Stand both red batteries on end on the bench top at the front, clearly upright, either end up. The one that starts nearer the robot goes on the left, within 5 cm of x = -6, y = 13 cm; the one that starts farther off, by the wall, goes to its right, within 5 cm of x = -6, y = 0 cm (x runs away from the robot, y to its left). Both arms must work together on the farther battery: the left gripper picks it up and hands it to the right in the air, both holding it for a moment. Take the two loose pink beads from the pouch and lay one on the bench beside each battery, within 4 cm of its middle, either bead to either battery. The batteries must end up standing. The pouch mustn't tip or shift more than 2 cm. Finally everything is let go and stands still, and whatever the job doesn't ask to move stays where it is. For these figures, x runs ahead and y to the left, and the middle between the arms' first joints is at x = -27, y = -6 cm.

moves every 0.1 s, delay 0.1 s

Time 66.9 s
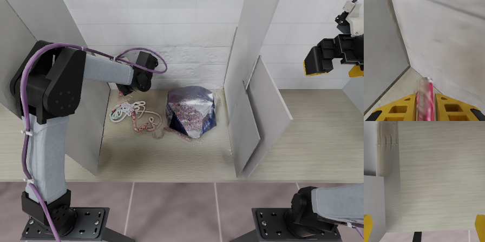C552 R589566340501590543600501497093 L434621400435547560569504572013

L485517499500489501490
L484515500500490501490
L483514501500490502490
L486513503500491502490
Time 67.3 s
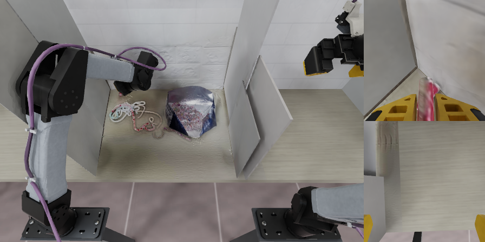C552 R589566340501590543600501497093 L431621400430546555563504577013

L489515502500493502490
L492516501499495501490
L493519501498496501490
L493522501498497502490
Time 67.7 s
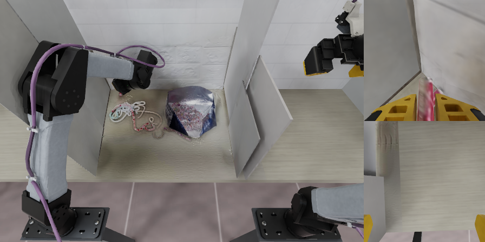C552 R589566340501590543600501497093 L429621400428546552560503580013

L494522502498497502490
L494524502497497502490
L493526501497497502490
L494524501497497502490
